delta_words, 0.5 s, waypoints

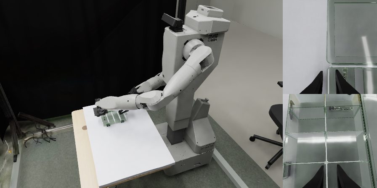R -169 1083 1320, -59 78 -20, -31 1 95, 19. L -329 1091 1304, -19 84 50, 94 0 35, 19. Camera 1131, 0 56 83, 100 0 0

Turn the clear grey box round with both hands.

R left 20 up 30 tipnear 2 ccw 13 tipleft 2 open 5 L right 15 up 40 near 15 tipaway 3 ccw 12 tipleft 3 open 5
